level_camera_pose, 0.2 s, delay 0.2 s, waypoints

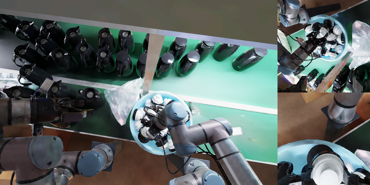R 49 816 -2, -32 92 -24, -72 -7 69, 58. L -189 525 83, 74 65 17, -64 61 48, 87. Camera 1001, 0 97 26, 100 0 0
R512704249468592476428493569058 L453631271574565517436561548087

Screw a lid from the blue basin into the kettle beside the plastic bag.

R512701250468592476427492568040 L454630268577562515440563549087
